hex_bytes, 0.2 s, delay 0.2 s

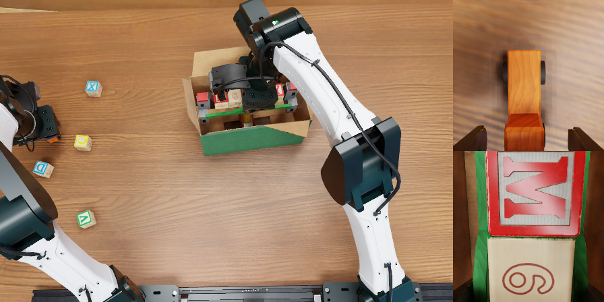R 35 751 382, -23 97 -1, -14 -2 99, 55. L -442 835 351, -9 94 32, 96 -1 29, 48. Camera 882, -1 94 33, 100 1 0

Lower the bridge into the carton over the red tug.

7E67F786F8067FE802B208008008008008008007FA
